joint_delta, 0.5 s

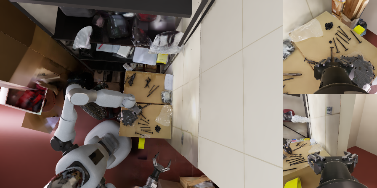R joints -105 58 70 133 41 -33 -23, 420 -342 179, 92 27 -29, 28 -96 0, 102. L joints 128 67 -64 -92 -86 15 33, 485 13 62, 2 -45 -89, -100 -6 0, 13. Camera 497 26 1415, 8 9 -99, 75 -66 0

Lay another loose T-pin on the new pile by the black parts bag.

L509502502503502495493501
